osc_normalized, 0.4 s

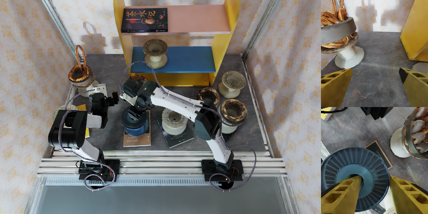R 247 111 146, 16 28 -95, 86 -51 0, 54. L 388 316 88, 91 15 -38, 16 -99 -1, 93. Camera -177 -13 949, 48 1 -87, 0 -100 -1

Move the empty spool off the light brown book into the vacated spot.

[0.141, -0.173, 0.367, 0.028, -0.019, -0.120, 0.74, 0.000, 0.000, 0.000, 0.000, 0.000, 0.000, -1.00]
